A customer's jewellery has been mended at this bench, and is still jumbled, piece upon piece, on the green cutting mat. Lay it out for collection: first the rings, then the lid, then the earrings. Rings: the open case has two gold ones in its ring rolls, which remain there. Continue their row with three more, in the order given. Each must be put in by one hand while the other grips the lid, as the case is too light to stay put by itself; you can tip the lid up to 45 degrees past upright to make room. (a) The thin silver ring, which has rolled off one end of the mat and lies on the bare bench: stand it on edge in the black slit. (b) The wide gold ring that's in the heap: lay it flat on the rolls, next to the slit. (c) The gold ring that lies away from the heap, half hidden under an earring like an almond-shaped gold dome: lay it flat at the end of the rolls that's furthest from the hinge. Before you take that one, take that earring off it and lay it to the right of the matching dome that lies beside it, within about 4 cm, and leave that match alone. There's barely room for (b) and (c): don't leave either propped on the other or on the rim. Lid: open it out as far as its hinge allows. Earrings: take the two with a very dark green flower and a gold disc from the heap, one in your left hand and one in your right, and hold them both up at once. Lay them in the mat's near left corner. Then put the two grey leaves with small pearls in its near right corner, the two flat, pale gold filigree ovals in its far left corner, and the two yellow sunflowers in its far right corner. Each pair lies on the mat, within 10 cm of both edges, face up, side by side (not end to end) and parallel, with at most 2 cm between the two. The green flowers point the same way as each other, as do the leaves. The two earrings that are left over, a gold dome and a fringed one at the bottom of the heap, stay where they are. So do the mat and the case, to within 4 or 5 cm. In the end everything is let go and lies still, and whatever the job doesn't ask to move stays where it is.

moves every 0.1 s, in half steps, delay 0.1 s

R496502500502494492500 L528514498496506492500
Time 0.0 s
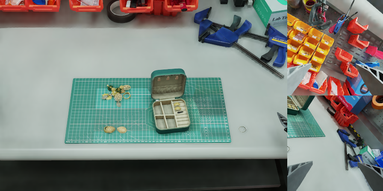C555 R598689385460543581553439559084e603690258 L407620402512481598587455481083e429695288

R494504498505488482500 L554526495493512486500
R494506496503486480500 L566528494493514482500e531518492
R496504498501492488500 L538516496497508488500e501512482
R496504498501492488495 L542524498494508492500
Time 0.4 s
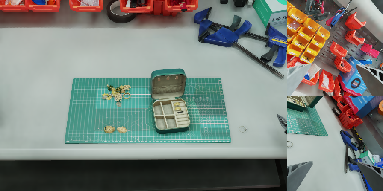C555 R596689384458545579540431561083e605688258 L419625401518485597580444477083e435697288

R492506498503486482495 L554532495491510487500
R494506498505484480500 L566534494491514481500
R498506498503492488500 L540518496497508488500e497510480
R496506498503492490500e514484493 L540524498495508490500e491510475
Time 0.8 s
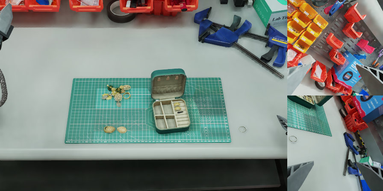C555 R595690384456547577527426561079e607686258 L429631400523487596571435474083e441700286

R492504498503486484500e518478495 L554536497489510487500
R494506498503486480500 L566538496489512483500
R496504498503492488500 L542520496495508490500e493508480
R494502498503490490495 L540522496493508490500e477508473
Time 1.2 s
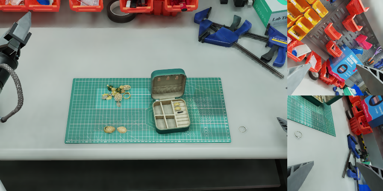C555 R594691384456550574515422561079e609684258 L438636400528490595563427473083e443702283

R494504498505486484495 L554536495489512487500
R496506500505484482500 L568538494489514485500
R496502500503490488500 L542524496493508490500e489506477
R498500500505492488500 L542522496493508490500e475506475
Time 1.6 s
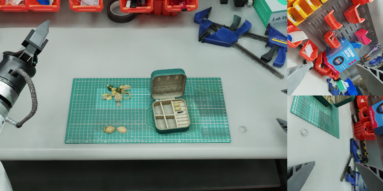C555 R593692383454553571501420560075e610682259 L448642399534493594554420474083e443704279

R492502498507486484500 L554536495489510489500
R492504498505484482500 L566538494487512485500
R496504500503490490500 L542522496493506490500e485504481
R496500500505490490495 L542522496493506490500e477502479
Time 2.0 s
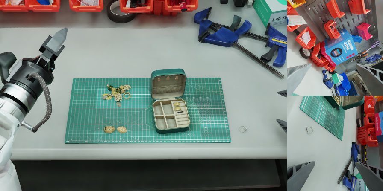C555 R592692383453555569487418556075e611680259 L458648398539496592545413478083e443705275

R494502500507484484495 L556536495487510487500
R494502500507484482500 L566538494487512485500
R492504498507480480500 L562534495487510485500
R490504497509474476500 L560536495485510485500e515506491
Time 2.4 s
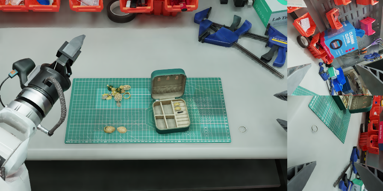C555 R590693382450558565466419547070e613678261 L471655397546501589533407484083e444706272

R492504500509474476495 L558534495487510485500e513504491
R490506497509474476495 L554536495487508487500
R490506497509472476495 L554532495487508487500
R488506497511472479500e514474509 L554530495487508487500
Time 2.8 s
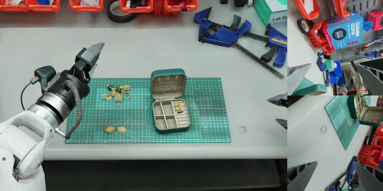C555 R588694381449562559445423533065e615673262 L481661396551504586524404490083e448707271

R490504499511472479500e528444496 L552532497487508487500
R490510495509472478500 L554532497487508487500
R492512494509472476495 L552532497487508489500
R493516490507470474495e530384504 L554532495487508489500
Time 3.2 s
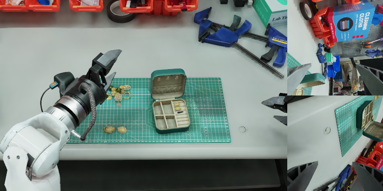C555 R585694381446564555429430513061e621659263 L491667395556507583516401498083e453708271

R492514492507470478495e515412513 L552532495485506487500
R492512494509470478500 L554534495485508487500
R492512494511470481500 L554532495487508489500
R492510494511470481500 L552534497485506489500
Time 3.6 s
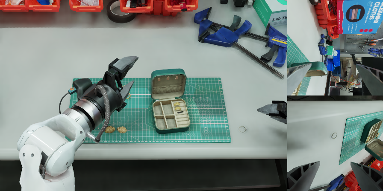C555 R582696380444568547419443486057e623639267 L503675395561511579506401509083e458708270

R499518488507470478495 L552534495485506489500
R492510494509468480495 L550536495485508489500
R490504497511468483495e484444535 L530524496490504493500
R490504497513468483500 L508508500
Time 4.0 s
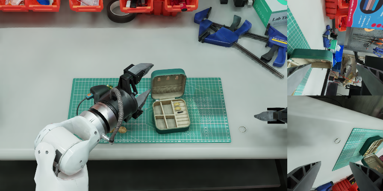C555 R580697379443572541418454465051e621626272 L510680394564514575501402517083e461707270

R492510494511468483500
R490508495511468485500
R490504497513468487495
R490504497513468487495
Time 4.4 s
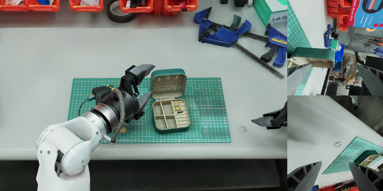C555 R577699378442575533426470440046e618619279 L510680394564514575501402517083e462707269

R490506495513468487495
R490504497513466487500
R490506497513466489500
R488504497513466489500
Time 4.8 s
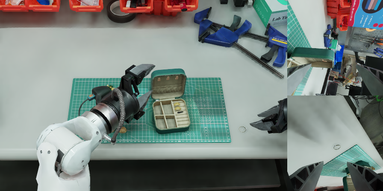C555 R575700377442577527440481422043e615617283 L510680394564514575501402517083e462707269

R488504495513468489495
R488502497513466491495
R488506495513466491494
R490510497513466491500
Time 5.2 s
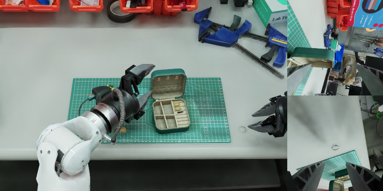C555 R573701376442579520461494408037e612615288 L510680394564514575501402517083e462707269

R492512498508478494500
R498514500502490496500
R498514500502494498500
R498514500502494498500
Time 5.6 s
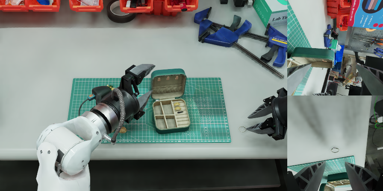C555 R572704376442580516472499404035e611616292 L510680394564514575501402517083e462707269

R498516500502494500500
R498514502502494498500
R500506502
hold
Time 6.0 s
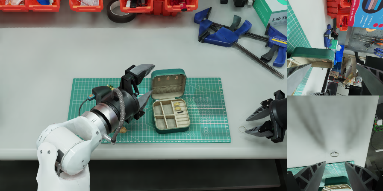C555 R571706376442580515475500403035e610616294 L510680394564514575501402517083e462707269

hold
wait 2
R500506500500490500500
R500512500500482500500
R500516502500480500500
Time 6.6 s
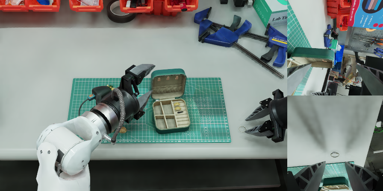C555 R571708376441580510484500401035e608618297 L510680394564514575501402517083e462707269

R500508502500488500500
R500508502500494500500
R500510502500492502500
R500516500500492500500
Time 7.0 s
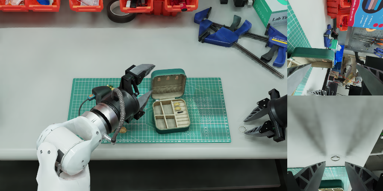C555 R571710376440580505491500400035e606620301 L510680394564514575501402517083e462707269

R500510500
R500508500
R500510500
R500510500
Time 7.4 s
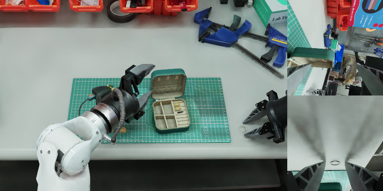C555 R571712376440580505492500400035e605621302 L510680394564514575501402517083e462707269

R498506502
R498508500
R500510498
R500500500
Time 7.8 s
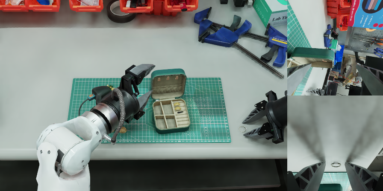C555 R571712376440580506492501400035e605621302 L510680394564514575501402517083e462707269

hold
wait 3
R502502496
R504504494500498502500
R504504494500498502495
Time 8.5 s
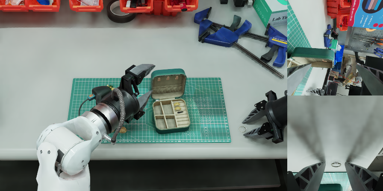C555 R571712376440580505493501400035e605621303 L510680394564514575501402517083e462707269

R504504496498500500495
R504504496498500500494
R502504498498500500494
R500504498500500500494
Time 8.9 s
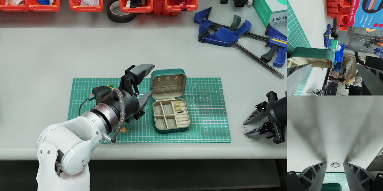C555 R572712376439579505493500400027e605622303 L510680394564514575501402517083e462707269

R500504496500500498494
R500504494498500500494
R502504496498500500494
R502504496500500500494
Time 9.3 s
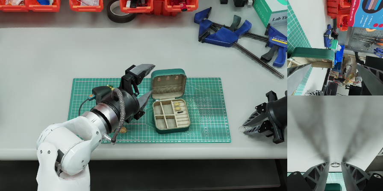C555 R571712376439579505493501400019e605622303 L510680394564514575501402517083e462707269

R502504496500500500494
R502504496498500500495
R502504496498500500495
R502492498498500498507
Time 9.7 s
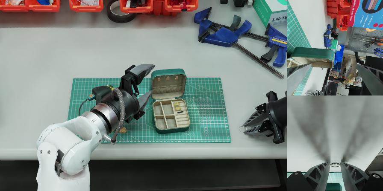C555 R571712376439579505493501400018e605621302 L510680394564514575501402517083e462707269

R502480498
R500462500
R498448504
R498466504
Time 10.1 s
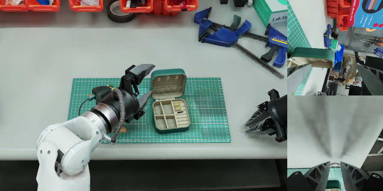C555 R572706375440580504493499400018e605619301 L510680394564514575501402517083e462707269

R498488504
hold
R500496504
R500496504
R500496504
R500496502
R500496502
R500496502
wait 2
R496496502494514500500 L506502502500500500495
R490492503488528499500 L510502507500500500495
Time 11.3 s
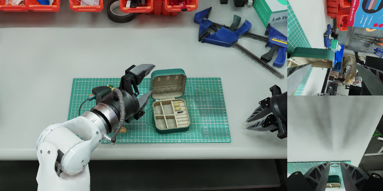C555 R571704376441580506485497401018e606617299 L511680394564514576501402518080e462707270

R488492499486530501500 L512502509500502500494
R488494497484530501500 L511502511500500500494
R488494499484530501500 L515504513502500500494
R488492499486530501500 L517504513502502500494
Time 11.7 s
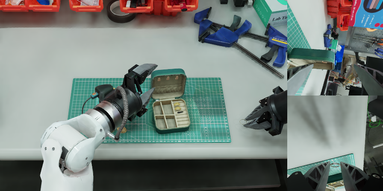C555 R569702377442581511462485409018e608614296 L513681397564513575501401517072e463707272

R488494499486532501500 L521506519500502500494
R488494497486532501500 L525504523500500500494
R486496497486530501500 L523504521500500500494
R486496499486530503500 L519504519500500500494
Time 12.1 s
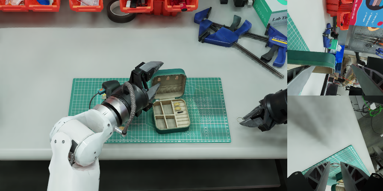C555 R567701377445582516441476423018e609612292 L518682401564513575500401517064e464706274

R486496499486530503500 L509502511500500500494
R488498501486532503500 L504500502500500500494e488500505
R486498501488532503500 L500498500500500500494e486502503
R484498499488530505500 L500500500500500502494
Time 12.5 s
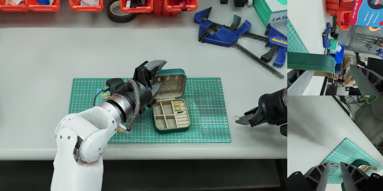C555 R565701378448583520426468440018e611611289 L518682402564513575500402517057e464705276

R482496499488530505500 L500500500500500502494
R486496501488532505500 L500500500502500500494
R484496501488530505500e496484494 L500498500502500500494
R484498501488530505500e490476497 L500504498498500502494
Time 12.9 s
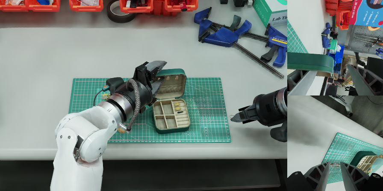C555 R561699379449582526416459466018e612611286 L518682402564514575501402517047e463705276

R488500499488532505500 L500502500500500500494
R488502497488532505500 L500496500502500498494
R486502497488530505500 L500502500500500500494
R486500499488530505500e482470503 L500504500498500502494
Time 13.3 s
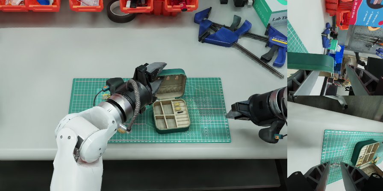C555 R558699379452582531413452491018e610606285 L518682402564514575501401517039e463705276

R488500499488532507500e480468503 L500502500500500500494
R490504499488532505500 L500496500502500498494
R488504497488532505500 L500502500500500500494
R486502497490530507500 L500502500498500500494
